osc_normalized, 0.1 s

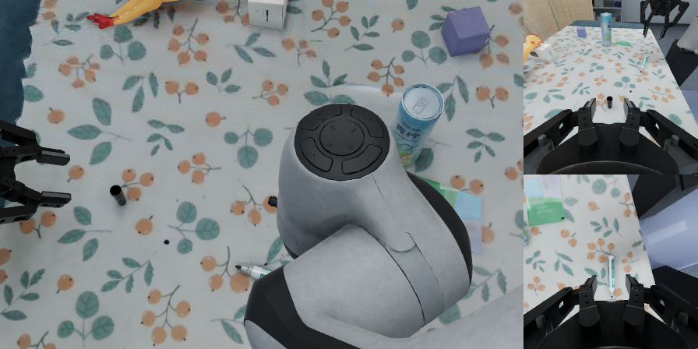R 284 -44 121, -1 0 -100, -95 30 0, 47. L 403 278 111, 11 -81 -57, -99 -14 0, 47. Camera 82 17 860, 40 0 -92, -1 -100 0

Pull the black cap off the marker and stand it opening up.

[-0.011, -0.006, 0.005, 0.006, -0.002, 0.003, -0.11, 0.000, 0.000, 0.000, 0.000, 0.000, 0.000, -0.11]
